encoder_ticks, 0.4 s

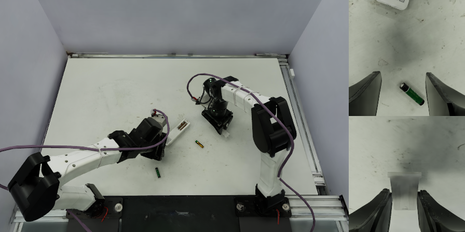R joints 24 116 85 -62 0 -18, 309 -183 42, -4 -1 -100, 67 -74 -2, 22. L joints -49 75 43 -25 -4 -27, 195 82 74, 41 -36 -84, -39 -90 19, 44. Camera -159 13 945, 51 0 -86, -1 -100 -1
2321,3373,3019,1340,2048,1839,22,1492,2900,2533,1762,2008,1741,44

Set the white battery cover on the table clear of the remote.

2277,3343,3042,1312,2045,2059,4,1502,2999,2663,1520,2044,1547,44
